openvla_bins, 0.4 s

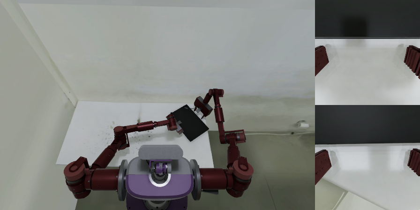R 377 82 1474, -12 61 78, -55 -70 46, 92. L 168 200 1389, 26 39 88, 56 69 -47, 92. Camera 1283, 1 -56 -83

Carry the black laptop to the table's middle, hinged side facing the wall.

124 133 131 128 128 128 255 130 128 135 128 128 128 255
